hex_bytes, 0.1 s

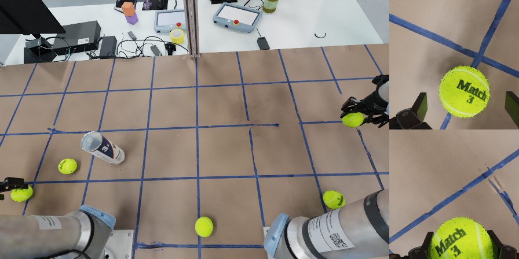R 605 693 344, -1 100 0, 84 1 -54, 64. L -758 725 71, 0 100 0, 90 0 43, 88. Camera 784, -5 91 41, 100 6 0

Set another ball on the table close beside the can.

7276D57FD800800800B8A8017FF851800800800000
